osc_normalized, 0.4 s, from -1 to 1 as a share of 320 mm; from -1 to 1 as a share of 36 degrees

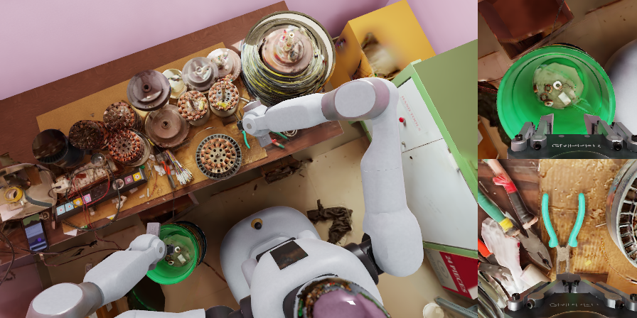R 534 -114 480, 28 3 -96, 0 100 3, 0. L 227 379 417, -8 5 -100, -45 -89 -1, 40. Camera 231 59 1735, 14 -7 -99, -44 -90 0

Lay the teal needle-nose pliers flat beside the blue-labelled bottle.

[0.003, -0.016, -0.019, -0.055, -0.008, -0.001, 1.00, 0.000, -0.001, 0.000, 0.000, 0.000, 0.000, 0.21]
